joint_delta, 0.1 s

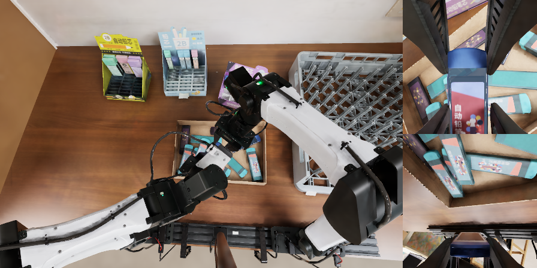R joints 32 104 85 -68 -32 63, 244 10 155, -25 48 -84, -54 -79 -29, 30. L joints -63 62 35 -22 -31 -9, 208 39 141, 71 -25 -66, -54 -79 -28, 30. Camera 40 10 750, 37 9 -93, 5 -100 -7

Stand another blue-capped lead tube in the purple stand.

R500500498502500500492 L500500500500499500524
